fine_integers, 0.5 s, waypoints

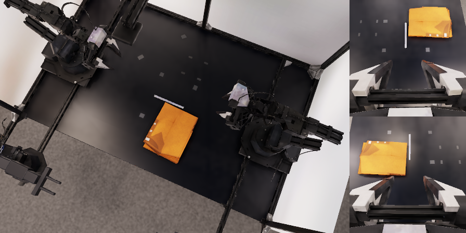R 1 -223 252, 0 71 -71, 100 0 0, 56. L -3 211 259, 0 -71 -71, -100 0 0, 55. Camera -354 -192 1281, 23 10 -97, 40 -91 0
106,-22324,25154,-17578,-17634,-7304,5553,-336,21109,25941,17581,-17625,7348,5508

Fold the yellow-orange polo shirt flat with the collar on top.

96,-22308,25161,-17566,-17645,-7304,5593,-183,21367,24912,17601,-17598,7205,5525
